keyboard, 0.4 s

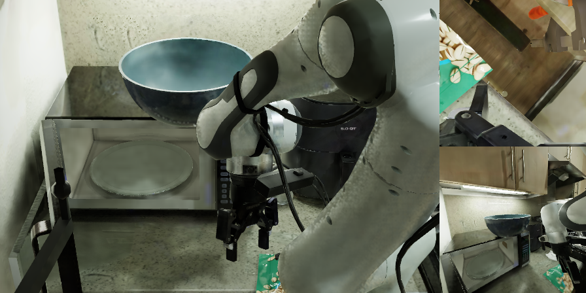R 55 797 931, -1 95 -32, -70 -24 -67, 88. Camera 928, 0 51 86, 100 0 0

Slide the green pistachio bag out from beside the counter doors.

> d82 f28 w35 i5 q19 l1 x1
